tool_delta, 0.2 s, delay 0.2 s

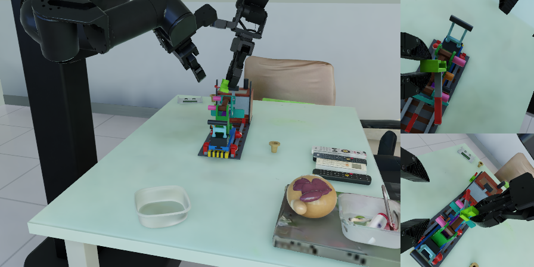R -19 262 1182, 24 69 68, 59 46 -67, 59. L 105 323 1271, -28 95 -17, -23 11 97, 18. Camera 556, 0 37 93, 100 0 0

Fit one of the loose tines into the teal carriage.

R522522512502497467501 L444503482490483526482
